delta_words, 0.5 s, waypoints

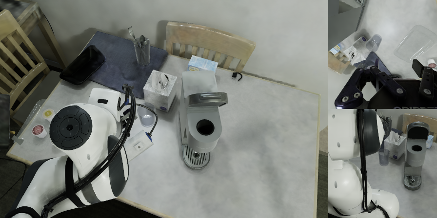R -138 643 316, 4 90 43, -82 28 -50, 75. Camera 946, 0 86 51, 100 0 0

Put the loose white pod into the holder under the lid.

R left 184 down 90 away 38 ccw 14 tipleft 10 open 1
